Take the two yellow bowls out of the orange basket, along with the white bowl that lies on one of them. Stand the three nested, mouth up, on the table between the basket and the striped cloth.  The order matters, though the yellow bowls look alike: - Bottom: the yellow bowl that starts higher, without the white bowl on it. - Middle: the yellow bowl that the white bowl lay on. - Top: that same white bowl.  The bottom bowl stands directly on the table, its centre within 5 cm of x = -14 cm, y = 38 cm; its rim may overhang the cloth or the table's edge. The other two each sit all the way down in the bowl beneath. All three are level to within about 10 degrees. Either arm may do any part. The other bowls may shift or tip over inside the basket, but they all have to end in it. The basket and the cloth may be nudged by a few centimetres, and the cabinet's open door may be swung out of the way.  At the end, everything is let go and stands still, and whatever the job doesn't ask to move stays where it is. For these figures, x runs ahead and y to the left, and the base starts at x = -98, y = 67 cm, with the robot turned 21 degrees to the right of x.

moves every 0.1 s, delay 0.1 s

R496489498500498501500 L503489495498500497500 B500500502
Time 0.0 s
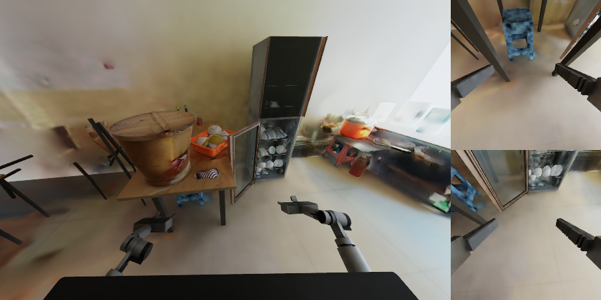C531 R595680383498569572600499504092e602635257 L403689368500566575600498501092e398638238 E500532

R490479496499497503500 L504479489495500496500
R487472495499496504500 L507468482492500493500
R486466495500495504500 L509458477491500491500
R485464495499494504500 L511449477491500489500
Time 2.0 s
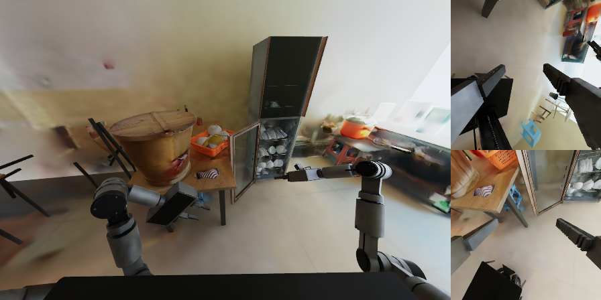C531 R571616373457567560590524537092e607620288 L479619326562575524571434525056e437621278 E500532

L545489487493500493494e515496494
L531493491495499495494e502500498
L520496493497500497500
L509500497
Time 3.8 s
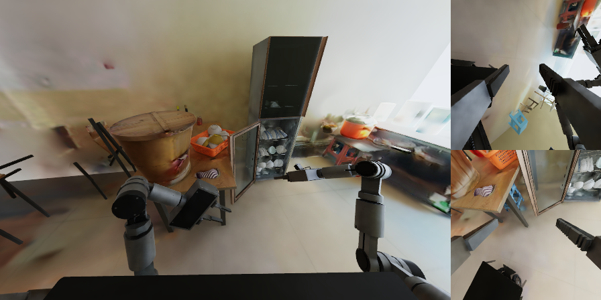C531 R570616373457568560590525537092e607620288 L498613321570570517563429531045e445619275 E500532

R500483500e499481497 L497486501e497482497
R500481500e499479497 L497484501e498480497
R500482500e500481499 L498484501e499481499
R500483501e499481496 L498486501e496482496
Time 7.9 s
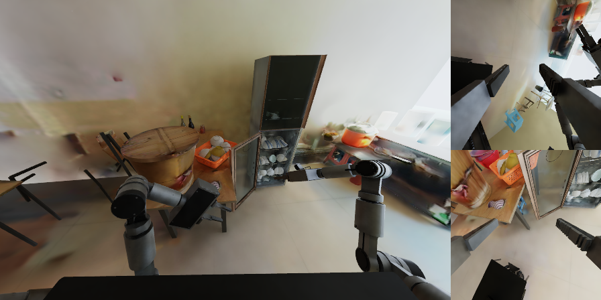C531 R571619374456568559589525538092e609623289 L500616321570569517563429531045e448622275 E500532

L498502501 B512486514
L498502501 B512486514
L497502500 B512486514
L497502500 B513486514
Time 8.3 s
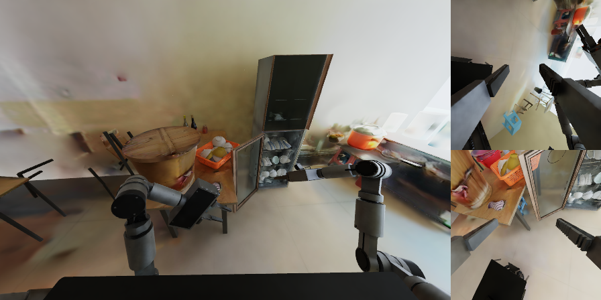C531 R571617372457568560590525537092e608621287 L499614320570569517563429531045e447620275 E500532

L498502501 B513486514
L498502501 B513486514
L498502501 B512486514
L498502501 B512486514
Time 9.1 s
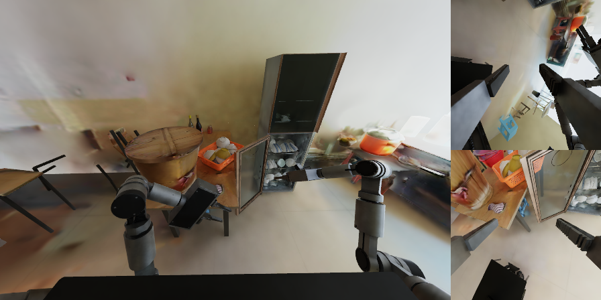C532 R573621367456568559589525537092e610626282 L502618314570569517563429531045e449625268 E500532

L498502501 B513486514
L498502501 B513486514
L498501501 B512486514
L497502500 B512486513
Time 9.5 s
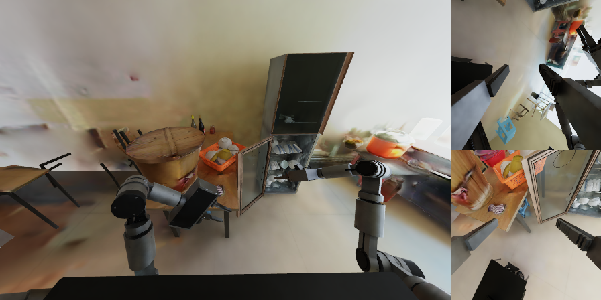C531 R570616373456568559589525538092e608621288 L498613319570569518563429532045e446620273 E500532

L497502501 B512487514
L498502501 B512487514
L498502500 B512486514
L498502500 B512486514
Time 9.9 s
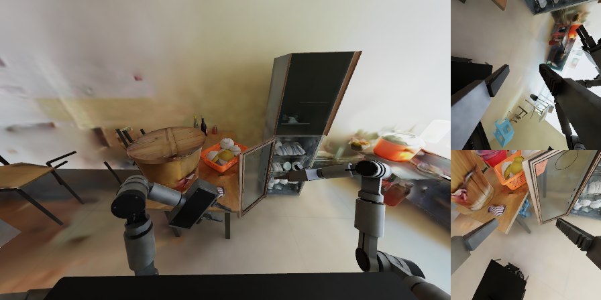C531 R570616370457568560590525537092e606620285 L498613318570569517563429531045e445619273 E500532

L498502501 B513486514
L497502501 B513486514
L498502501 B513486514
L498502501 B512486514
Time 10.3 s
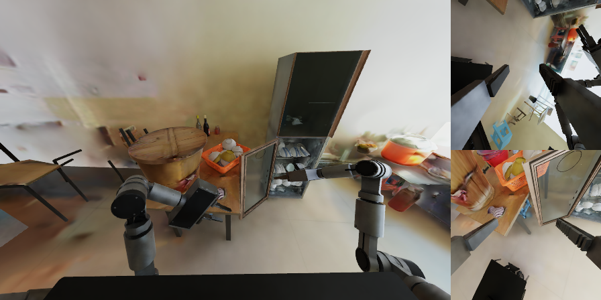C531 R572617372456568559589525538092e610621288 L501614319570569518563429532045e449620273 E500532

L498501501 B512486514
L498501500 B512486514
L497502500 B512486514
L497502501 B512486514
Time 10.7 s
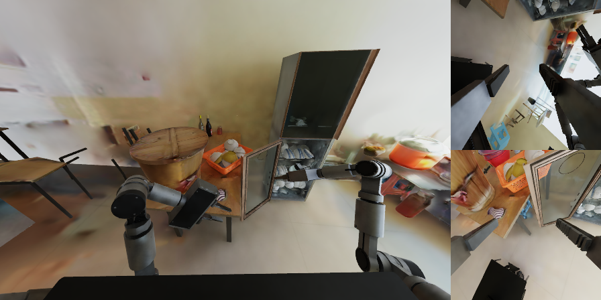C532 R571618370456568559589525537092e608623285 L499615317570569517563429531045e447621272 E500532

L498502501 B513486514
L498502501 B513486514
L498502501 B513486514
L498502500 B512486514
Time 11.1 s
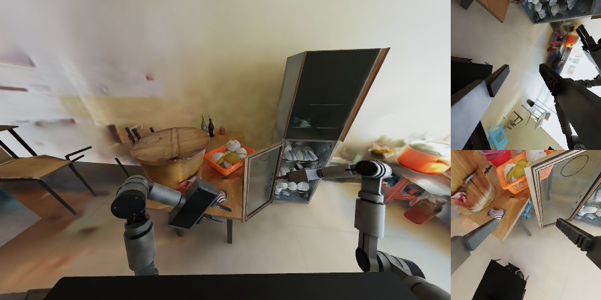C531 R576614370457568560590525536092e612618284 L504611318570569516564429530045e450617273 E500532

L497502500 B512486514
L497502501 B512486514
L498502501 B512486514
L498502501 B512486514
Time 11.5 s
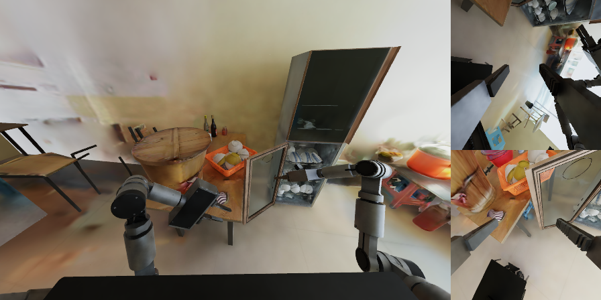C532 R570618370457568560590525536092e606622285 L498615318570569516563429530045e445621273 E500532

L498502501 B512486514
L498502501 B512486514
L497502500 B512486514
L497501500 B513486514
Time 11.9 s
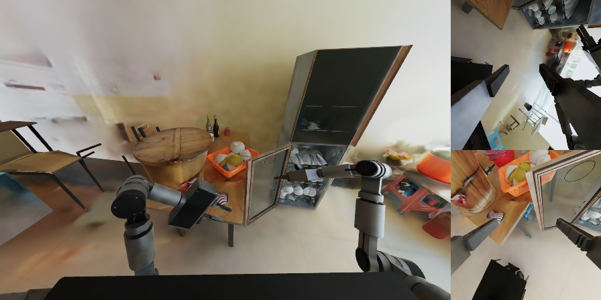C532 R572614370456568559589525538092e609618286 L500611317570569517563429531045e448617271 E500532

L498502501 B513486514
L498502501 B513486514
L498502501 B512486514
L498502501 B512486514
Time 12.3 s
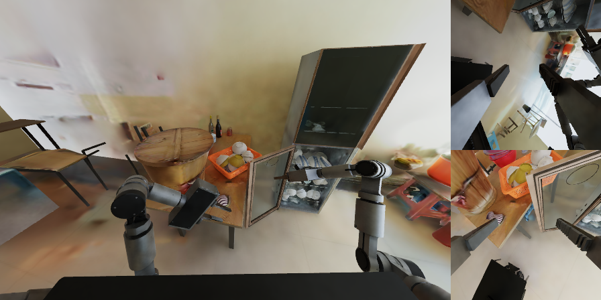C531 R572616372457568560590525536092e608620287 L500613320570569517563429531045e447619275 E500532

L498502500 B512486514
L497502500 B512486513
L497502501 B512486513
L498502501 B512486514
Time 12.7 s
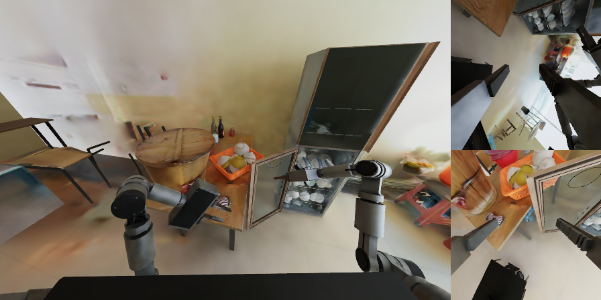C532 R571619372456568559589525537092e608624287 L499616320570569517563429531045e446622274 E500532

L498502501 B512486514
L498502501 B512486514
L498501500 B512486514
L498501500 B512486514
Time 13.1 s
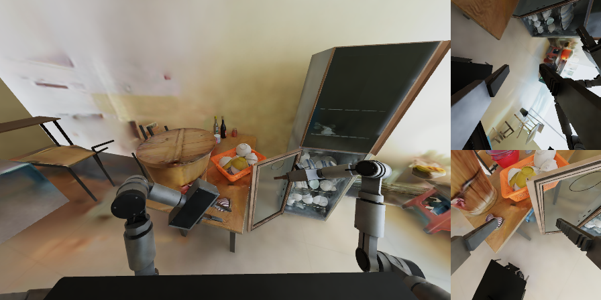C532 R570616372457568560590525537092e606621287 L498613320570569517563429531045e445619274 E500532

L497502501 B512486514
L497502501 B512486514
L498502501 B512487514
L498502501 B512487514
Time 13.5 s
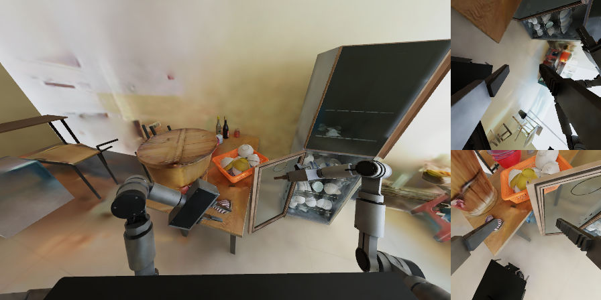C532 R567622369456568559589525538092e604627284 L495619316570569517563429531045e443625270 E500532

L498502501 B512486514
L498502500 B512486514
L497502500 B512486514
L497502501 B513486514
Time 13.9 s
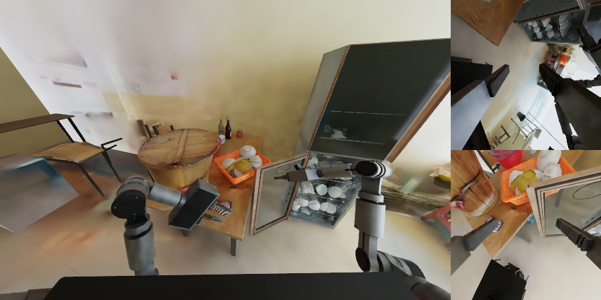C532 R570619371456568559589525538092e608623286 L499616318570569517563429531045e447622272 E500532

L498502501 B512486514
L498502501 B512486514
L498502501 B512486514
L498502500 B512486514
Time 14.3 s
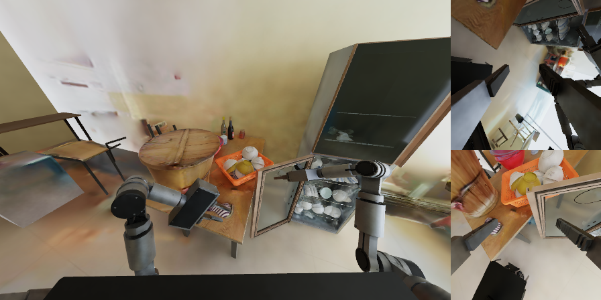C531 R571618373457568560590525536092e607622288 L499615321570569517563429531045e446621275 E500532

L497502500 B512486514
L497502501 B512486514
L498502501 B512486514
L498502501 B512486514
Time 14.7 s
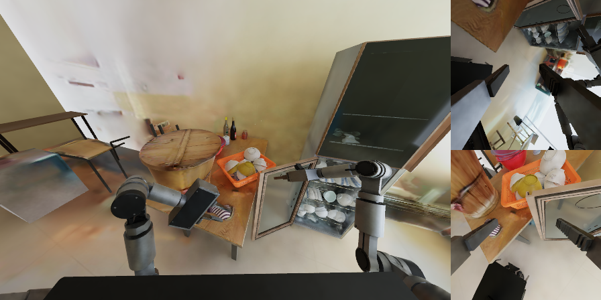C531 R569618372457568560590525536092e605622286 L496615320570569516563429530045e444621274 E500532

L498502501 B512486514
L498501500 B512486514
L498501500 B512486514
B512486514
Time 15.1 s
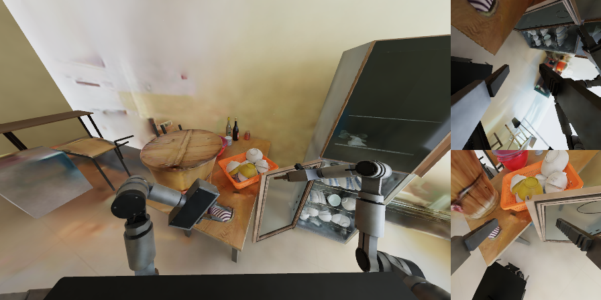C532 R572618368456568559589525537092e609622283 L500615315570569517563429531045e448621269 E500532

B512486514
B512486514
B512486514
B512486514
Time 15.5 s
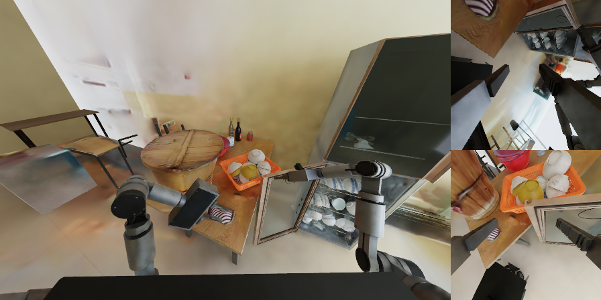C532 R571619371457568560590525536092e607623286 L498616319570570516563429531045e445622274 E500532

B512486514
B512486514
B512486514
B512486514
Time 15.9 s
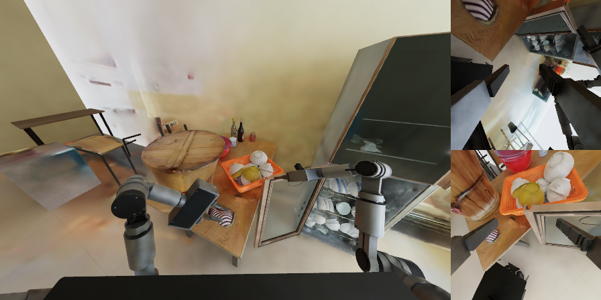C532 R574621371456568559589525537092e611625287 L502618319570570517563429531045e450624273 E500532

B512486514
B512486514
B512486514
B512486514
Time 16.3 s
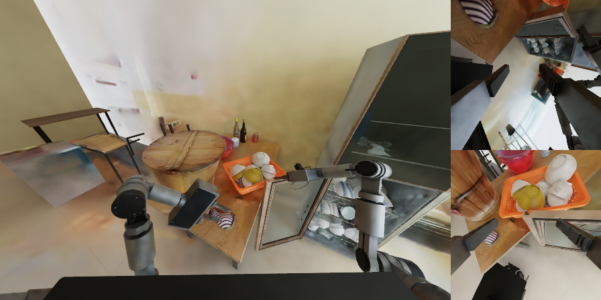C532 R571619370457568560590525537092e608624285 L499617318570570517563429531045e446623273 E500532

B512486514
B512486514
B512486514
B512486514
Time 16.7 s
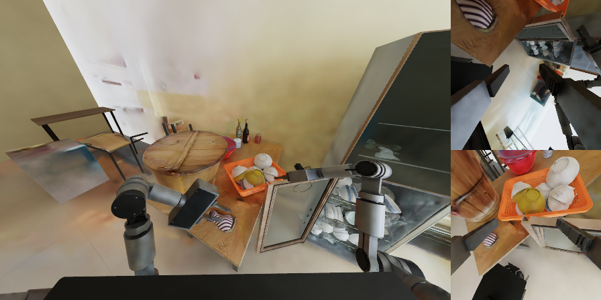C532 R571618371457568560590525537092e608622286 L499615319570570517563429531045e446621274 E500532

B512486514
B512486514
B512486514
B512486514
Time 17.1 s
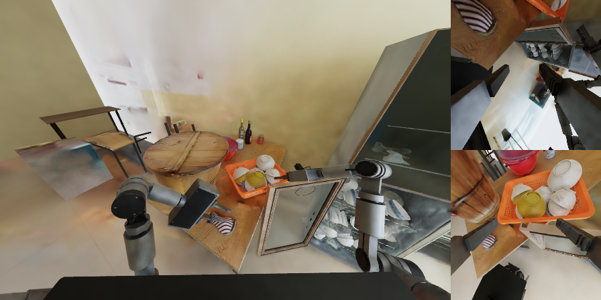C531 R571622370456568559589525537092e608626285 L499619318570570517563429531045e446625272 E500532

B512486514
B512486514
B512486514
B512486514
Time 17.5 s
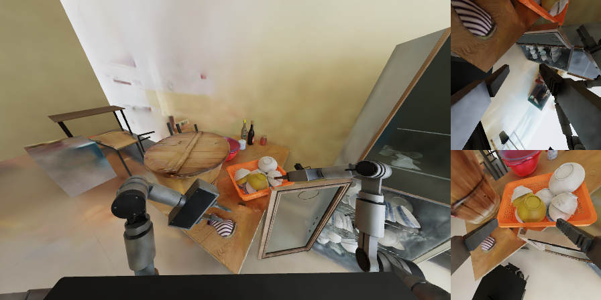C532 R573618371456568559589525538092e610622286 L501615318570570518563429532045e449621272 E500532

B511486514
B511486514
B511486514
B512486514
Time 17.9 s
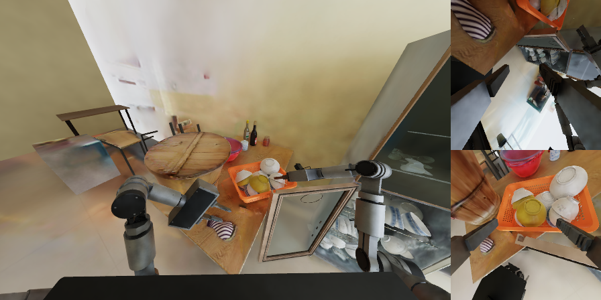C532 R572619367456568559589525537092e609624282 L500617314570570517563429531045e447622268 E500532

B512486514
B509490510
B505494505
hold
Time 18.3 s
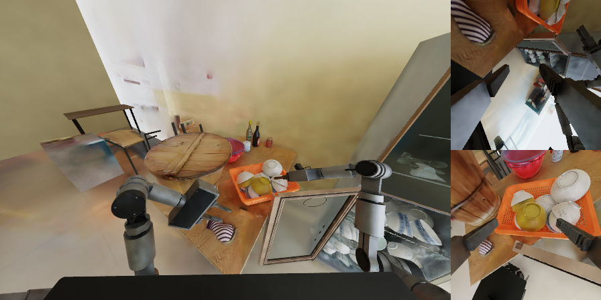C531 R573617373457568560590525536092e610622288 L501615321570570516563429531045e448621276 E500532

hold
hold
hold
E418609
E418609
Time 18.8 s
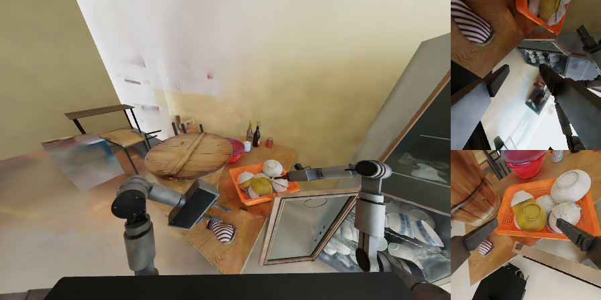C531 R573617373457568560590525536092e610622288 L501615321570570516563429531045e448621276 E498535

E464564
E495515
hold
hold
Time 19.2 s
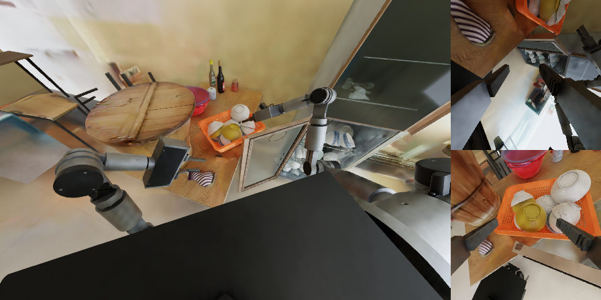C553 R533615387441568544575525562092e593620316 L479613316562570537551429548045e442619257 E484554

R497507505
R493515510501500501500
R489524515503499503500
R486532519504498503500
R486532519503499502500
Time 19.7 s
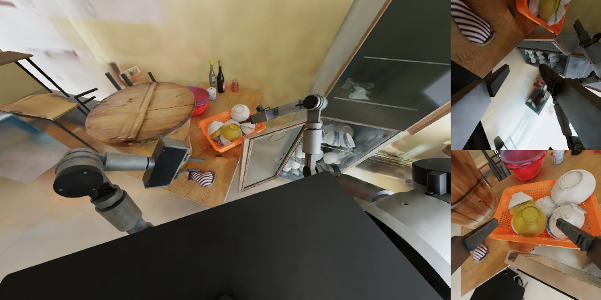C553 R529623393439564546574525563092e592623313 L479613316562570537551429548045e442619257 E484554

R486530517502500502500
R490522512502499502500
R493515509
R496507504
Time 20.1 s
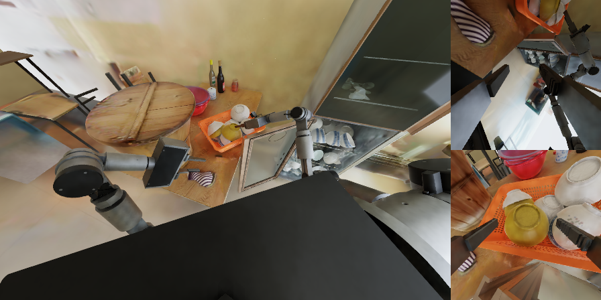C553 R524635399436561547572525565092e591626308 L479613316562570537551429548045e442619257 E484554

hold
hold
hold
R493507505500500500494
R485514509500500500495
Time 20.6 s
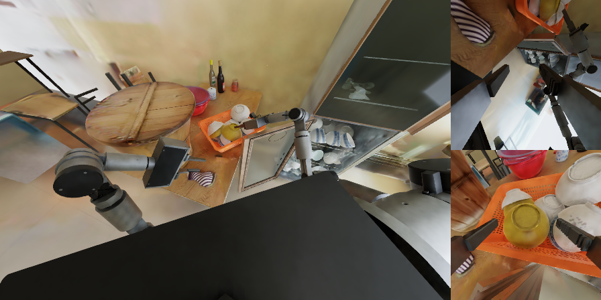C553 R523636400436561547572525565091e590626307 L479613316562570537551429548045e442619257 E484554

R484514510
R485513510
R488510508500500500495
R491508506500500500495
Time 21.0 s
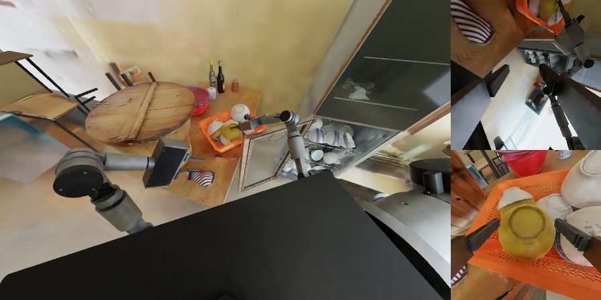C553 R517642404436561547572525565086e587626308 L479613316562570537551429548045e442619257 E484554

R496504503
hold
R500499500500500500460
R500499500500500500460
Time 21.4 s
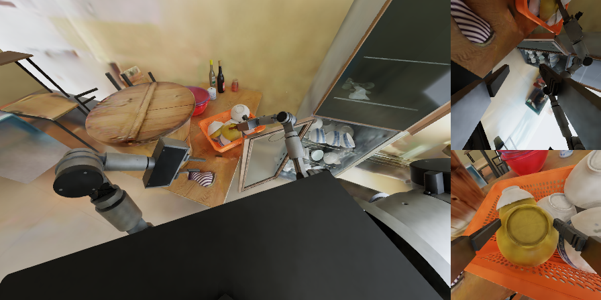C553 R515644405436561547572525565077e585626308 L479613316562570537551429548045e442619257 E484554

R500500500500500500460
R500500500500500500460
R500499500500500500460
R500499500500500500460
